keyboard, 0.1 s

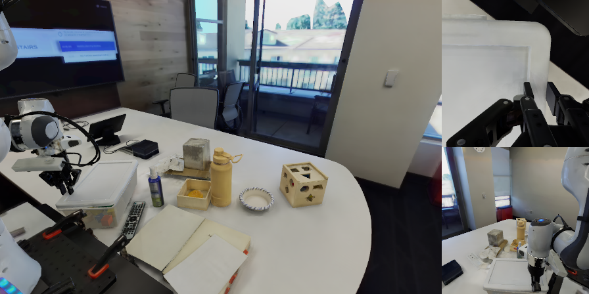R -578 494 650, -1 100 -1, -100 -1 -8, 22. Camera 643, 0 44 90, 100 1 0

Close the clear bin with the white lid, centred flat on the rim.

> s1 x21
